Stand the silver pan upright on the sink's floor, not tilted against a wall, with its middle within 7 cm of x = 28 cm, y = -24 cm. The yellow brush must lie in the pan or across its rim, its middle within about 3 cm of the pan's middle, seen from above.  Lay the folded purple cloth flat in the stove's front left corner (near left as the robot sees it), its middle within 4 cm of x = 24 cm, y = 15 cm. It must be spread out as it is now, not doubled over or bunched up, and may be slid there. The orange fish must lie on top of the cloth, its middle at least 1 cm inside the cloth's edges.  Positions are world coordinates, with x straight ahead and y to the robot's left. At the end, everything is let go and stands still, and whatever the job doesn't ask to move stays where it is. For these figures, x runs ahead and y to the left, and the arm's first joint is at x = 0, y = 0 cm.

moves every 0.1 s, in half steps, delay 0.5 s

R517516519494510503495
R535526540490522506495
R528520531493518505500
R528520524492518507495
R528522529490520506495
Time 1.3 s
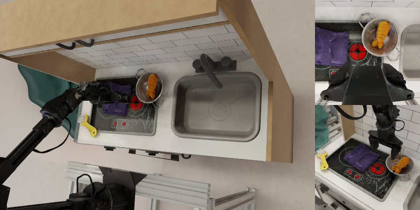C557 R381645298506598517401503514056

R528524531491520504500
R522518521493516505500
R516514516494512503495
R513514514494512503495
R511512513496510503500
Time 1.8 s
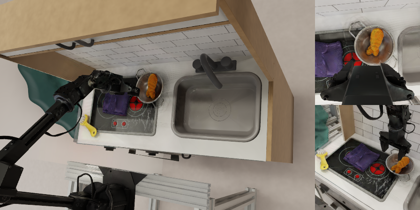C557 R387650305505599511403502525049

R510510510496508503500
R510508508496508503500
R508508507496510503500
R508508507496510503500
R508504507499506502500
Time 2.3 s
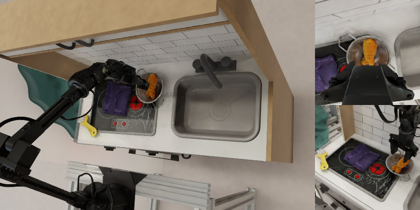C557 R391655310503600504406501535043

R504500505
R501496503
R501496503
R501496503
R501496503
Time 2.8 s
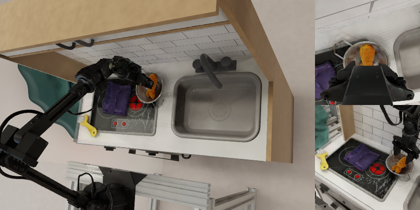C557 R393658311502600501408502540043

R501496503
hold
hold
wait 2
R500518500
R499536502
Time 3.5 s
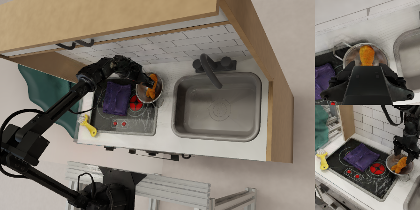C557 R394658312502600501409501541043

R498544499
R498542499
R498524499500500500460
R498510499500498500460
R499502502500498500472
R499502502500500500474
R498502499500500500475
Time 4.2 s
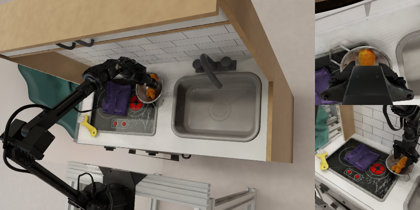C557 R394663312502600501409501541043

R498504499500498500475
hold
R500464500
R500426500
R500442500
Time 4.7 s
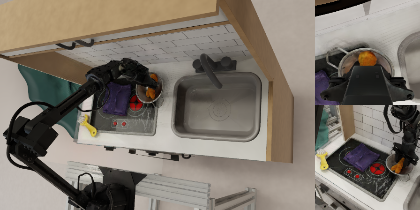C557 R394665312502600501409501541025

R502468508
R501490503
R500494500
R500494500
R502492501
R502494501
R499496502
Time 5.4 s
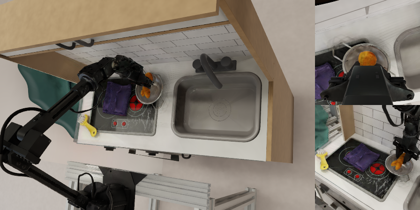C557 R393659311501600499409501541025

hold
hold
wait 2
R472500496500490500490
R444500494500480500490
R427498492500472500490
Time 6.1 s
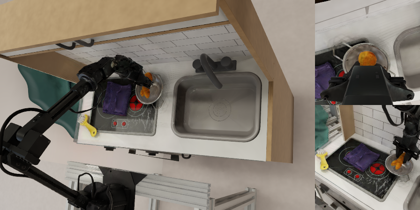C557 R393658311501600499409501541024

R417502489500468500490
R438500493502476501490
R438502493500476500490
R432504490500474500490
R439504492500476500490
R440506490500476500490
R432510490501472498490
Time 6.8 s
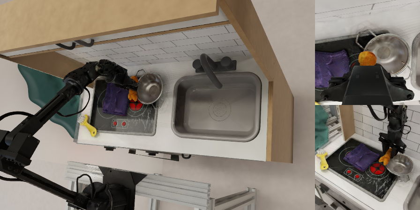C557 R380657310501600499404501526024

R446510491500476500490
R456526492500474500490
R465540492500474500490
R477534492498482499490
R487536491496492498490
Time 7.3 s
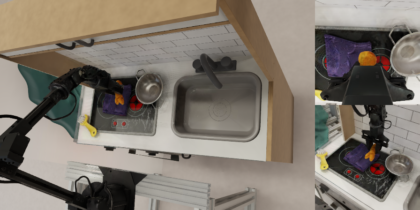C557 R365658308501600500400501508024

R497538494
R499530493
R500518491497498501514
R500510496498498499514
R498510495498500499511
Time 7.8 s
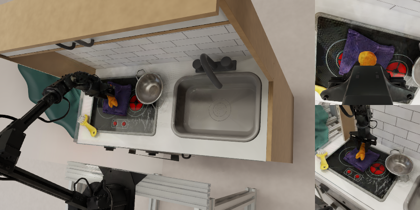C557 R356661308501600503401501490024

R500508496
R500508496
R500508496
R499506497
R500476500
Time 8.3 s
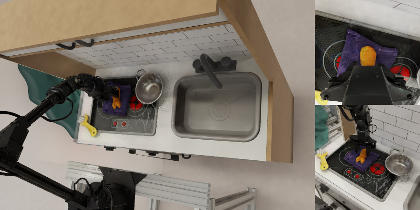C557 R356664308501600503401501489036

R499452497
R500464500
R499478506
R499492502
R499494502
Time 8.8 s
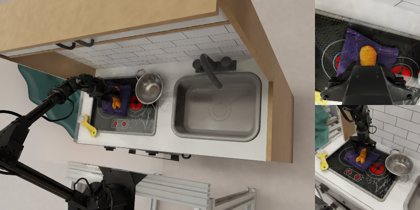C557 R356665307501600502401501489037

R499494502
R499494502
R502496501
hold
hold
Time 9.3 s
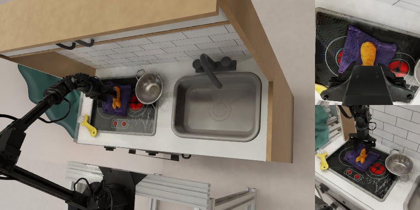C557 R356662306501600500401501489037

hold
R528490499500496500500
R558482498500494500500
R552486501
R558494498500502500500
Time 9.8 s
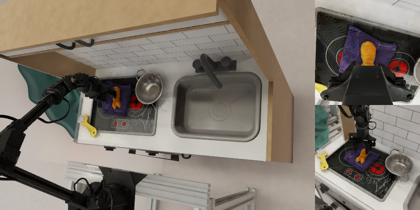C557 R356661306501600500401501489037

R558502493
R556502494498498499500
R549502497
R533502498
R529506497499500502495
R524510497500498500495
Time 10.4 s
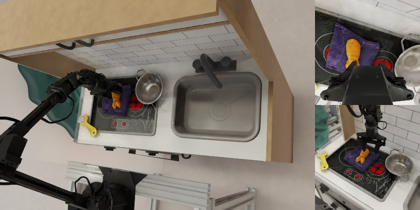C557 R365658307501600502401501484037

R524512497
R519512499
R517512498
R519510499500500500500
R520514497
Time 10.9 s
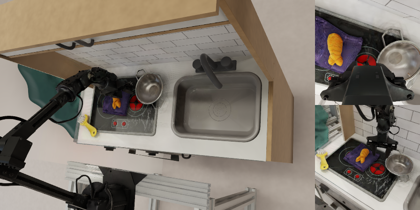C557 R374658306501600501402501482034

R514514499
R510510499
R505508498
R504506500
R504508500
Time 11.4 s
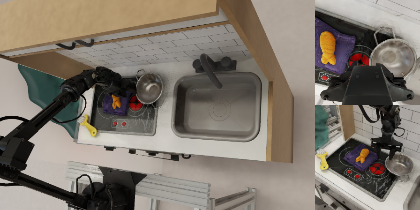C557 R378658306501600502402501481033

R504508500
R503506499
hold
hold
hold
hold
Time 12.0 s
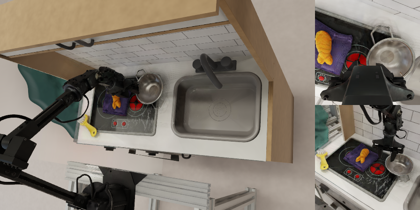C557 R379659306501600502402501482033

hold
R500512500
R501524498
R500530496
R501532494
R500520496499500502467
R500508496499500502467
R499500497498500499482
R499500497500500500490
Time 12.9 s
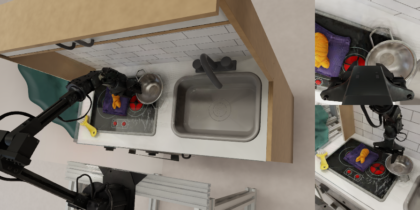C557 R380663307501600503402502482033

R499500497499500502490
R499500497497500501490
R498468499
R500436500
R501452498
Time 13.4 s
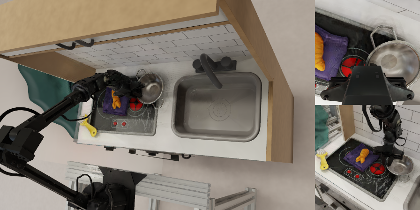C557 R380666306501600502402501481011

R500476504505500498492
R501494503503500499493
R500494504502500501494
R500492504502500501494
R501492503
R499494502
R499496502
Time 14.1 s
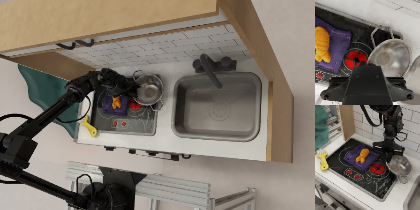C557 R380660305501600499402500481007

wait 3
R527498488500498500494
R555496475
R555494475500502500494
R556498473500500500494
R561500472
R568500467500498500494
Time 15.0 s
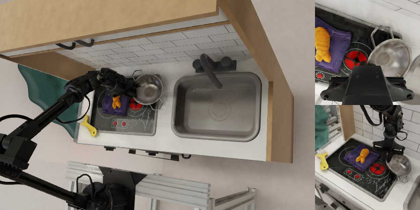C557 R380660305501600500402501479007

R549500477
R546502478
R556504473501496498494
R568502467
R549502477
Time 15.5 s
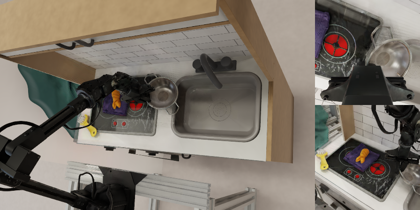C557 R394659298500600500403500476007

R546514479500500500494
R555526475498494499494
R565532469498496499494
R546524479
R526540489500500500494
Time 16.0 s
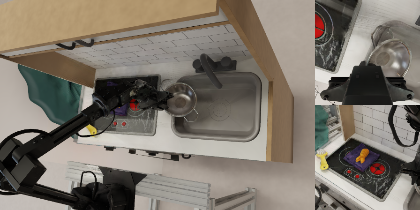C557 R408658292500600500403500475007

R520562493500496500494
R515566493497496501494
R508558493
R503554499
R500554500
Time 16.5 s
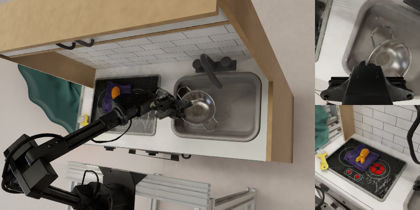C557 R419662286500600501404501472007

R501552498
R499536497500498500522
R493526492496498503522
R491520491495498504515
R497508496
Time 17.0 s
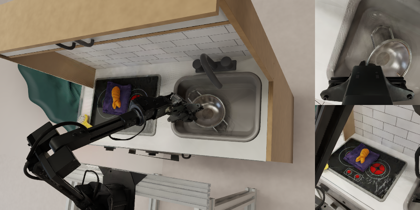C557 R421675286501600501405501470007

R497508496
R497508496
R497506496
R498484499
R498464499
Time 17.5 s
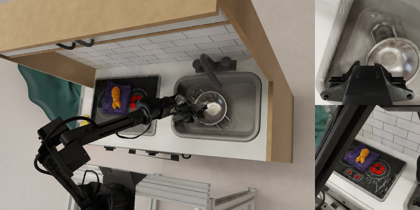C557 R422679287502600502405502469027

R501444498
R502430501
R504452502
R502480501
R499496497
